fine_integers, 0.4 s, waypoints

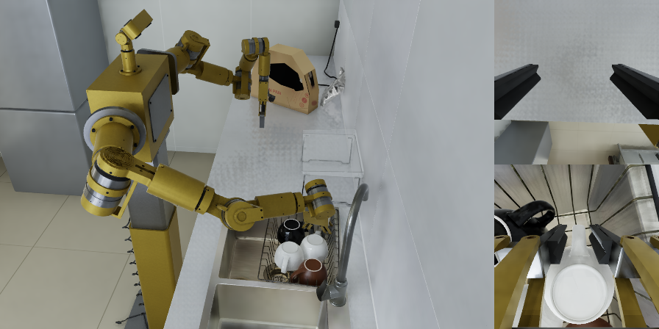R 597 -92 -34, 11 44 -89, 98 -22 1, 32. L 347 500 89, -1 3 -100, 1 -100 -3, 91. Camera 465 -1313 1093, -9 82 -56, 99 10 0
59660,-9222,-3358,-21942,-17565,-5294,3170,34684,49985,8859,-31112,-178,122,9100

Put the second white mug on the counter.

59583,-9063,-3361,-21872,-17562,-5341,0,34690,49970,8858,-31125,-181,109,9100
